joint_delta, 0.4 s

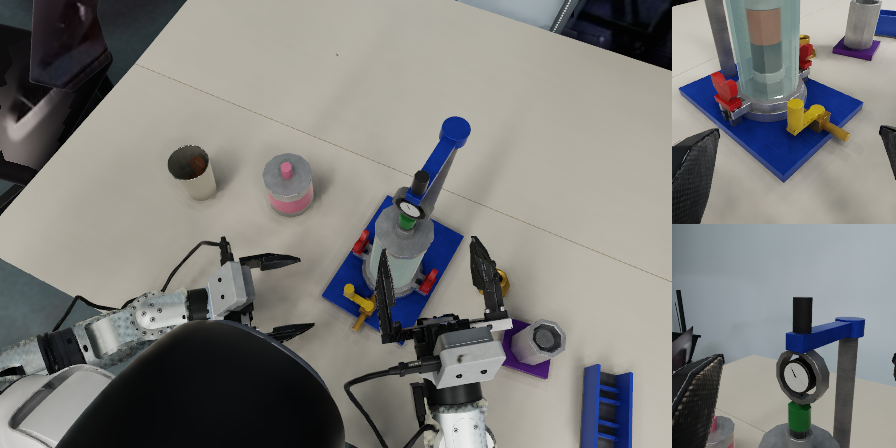R joints -14 -28 12 -48 36 18 -1, 276 -30 258, 73 61 32, 64 -77 0, 83. L joints 17 56 -13 -31 -33 -10 -15, 215 93 83, 68 -71 -17, -72 -70 0, 83. Camera 92 -37 697, 34 21 -92, 52 -85 0

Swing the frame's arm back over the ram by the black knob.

done
